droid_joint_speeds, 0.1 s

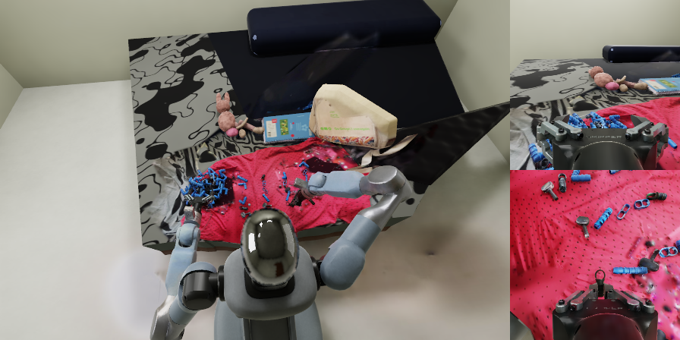R joints 49 45 -118 98 76 -20 -17, 458 -191 32, 13 32 -94, 92 -40 -1, 11. L joints 74 -61 -31 -114 -30 21 -2, 545 271 157, 95 -15 -26, -16 -99 1, 103. Camera -170 37 1365, 55 -3 -84, -9 -100 -2

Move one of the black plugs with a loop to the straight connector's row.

[-0.09, 0.04, 0.01, -0.05, 0.00, 0.04, 0.04, 1.00, 0.00, 0.00, 0.00, 0.00, 0.00, 0.00, 0.00, 0.00]
